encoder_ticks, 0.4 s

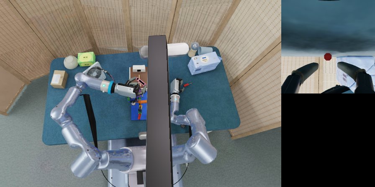R joints 49 -120 11 -43 146 -71 82, 493 -326 24, 24 -83 -50, 96 28 -1, 33, tips 3 71 132, 5 127 139, -7 87 84, -25 86 81, -44 91 80. L joints -54 -81 -63 -57 8 -87 188, 375 -3 384, 66 -72 -22, -73 -68 1, 60, tips -1 55 138, 0 135 146, 11 83 87, 29 84 82, 48 90 80. Camera -38 22 1253, 37 -2 -93, -8 -100 -1
2610,685,2175,1563,3705,1244,2981,33,3,71,132,5,127,139,-7,87,84,-25,86,81,-44,91,80,1435,1129,1333,1400,2142,1057,4187,60,-1,55,138,0,135,146,11,83,87,29,84,82,48,90,80

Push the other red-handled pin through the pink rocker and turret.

2610,685,2175,1563,3705,1244,2981,31,3,71,132,5,127,139,-7,87,84,-25,86,81,-44,91,80,1455,1141,1336,1365,2150,1060,4192,13,-1,54,138,0,134,146,11,83,87,29,84,82,48,90,80
